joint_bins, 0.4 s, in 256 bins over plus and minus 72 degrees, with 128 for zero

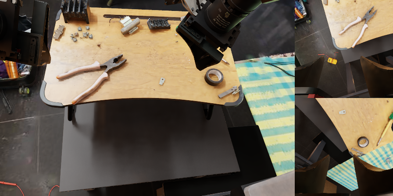R joints 5 96 90 -73 -12 -44, 318 -191 185, 18 22 -96, 77 -64 0, 56. L joints -6 82 75 -47 8 10, 343 175 205, 56 -20 -80, -33 -94 0, 87. Camera 56 6 541, 43 -14 -89, -15 -99 9

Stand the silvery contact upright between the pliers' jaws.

136 138 127 131 130 108 129 123 134 117 148 133 132 255
